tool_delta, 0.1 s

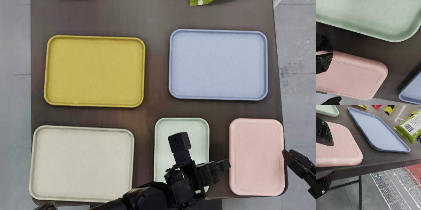R 403 980 -41, -48 52 71, 72 69 -2, 46. L 213 983 -70, 62 76 19, 73 -65 23, 3. Camera 851, 1 99 10, 100 -1 0

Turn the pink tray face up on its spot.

R492512511501500500507 L500497511500500500501
